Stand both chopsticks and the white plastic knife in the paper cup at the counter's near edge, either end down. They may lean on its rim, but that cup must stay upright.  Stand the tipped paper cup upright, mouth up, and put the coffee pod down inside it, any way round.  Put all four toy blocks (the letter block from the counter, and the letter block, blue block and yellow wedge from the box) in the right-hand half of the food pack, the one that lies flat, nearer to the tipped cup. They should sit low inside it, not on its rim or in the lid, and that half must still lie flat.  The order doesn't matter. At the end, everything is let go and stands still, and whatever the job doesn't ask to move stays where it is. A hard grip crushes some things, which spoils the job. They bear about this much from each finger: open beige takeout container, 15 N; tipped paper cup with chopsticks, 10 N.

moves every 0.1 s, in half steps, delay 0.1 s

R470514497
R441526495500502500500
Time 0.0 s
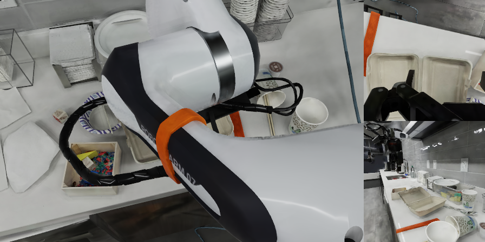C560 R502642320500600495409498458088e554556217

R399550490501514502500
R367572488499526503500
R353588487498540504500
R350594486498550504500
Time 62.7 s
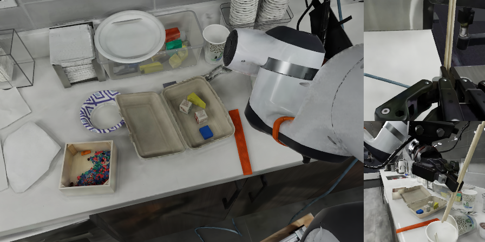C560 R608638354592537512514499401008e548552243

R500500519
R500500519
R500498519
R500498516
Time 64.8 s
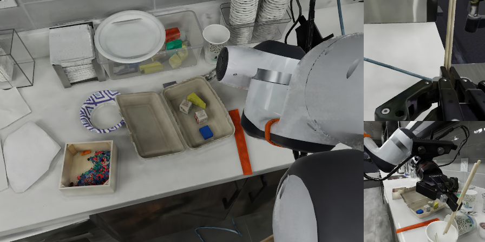C560 R605651356592537514515500401008e546553253

R481592495
R483582494
R483572494
R488546495
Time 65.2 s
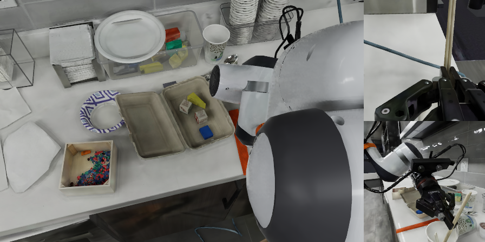C560 R602664356592537514515500401008e543555262

R494524497
R497508499
hold
hold
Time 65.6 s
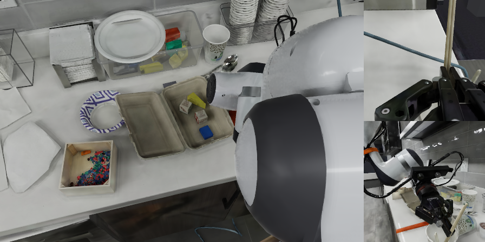C560 R601669355592537514515499401008e541556266

hold
R497500499501498502518
R497498499501498502518
R501498497501500502517
R502498496500500500508
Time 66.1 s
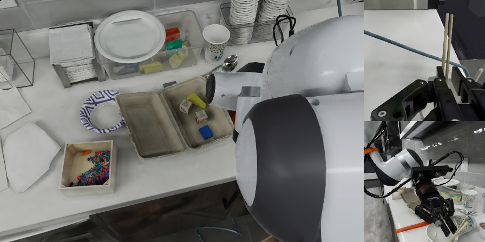C560 R601669356592537515516500401022e541556266

R502498496
hold
hold
hold
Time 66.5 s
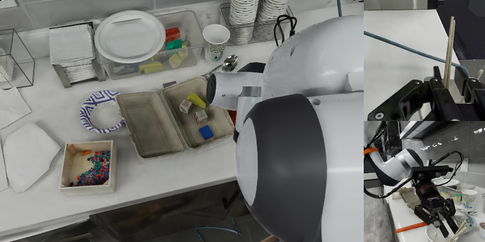C560 R601669355592537515516500401026e542556266

hold
R498500497
R500500496
R500500496
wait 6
R486478508499500503500
R471456515498500508500
R458466562493500532500
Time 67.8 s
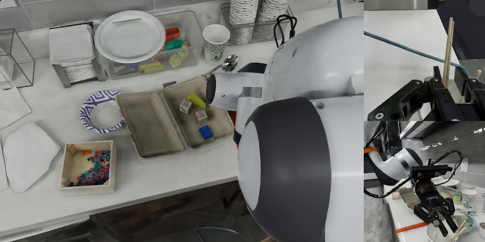C560 R601668355592537515516500401026e542556265

R448480605489502555500
R448502644487502580500
R457516667485500593500
R465532681484500591500
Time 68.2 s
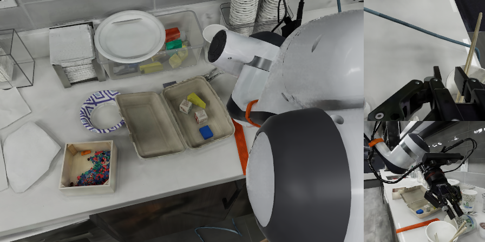C560 R592665367576563513516501401026e543555263

R468546689484498586500
R468562686487498561540
R464574679489496537540
R465576646491496517537
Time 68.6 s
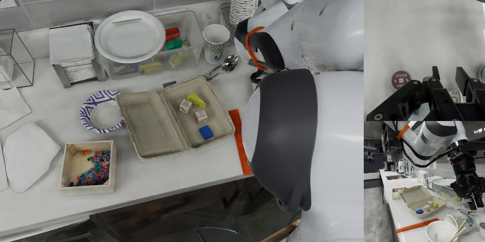C560 R588666389543590509514503401034e544560275

R467572610492498507527
R476554570493500504518
R484536540493500504509
R490522522493500504500
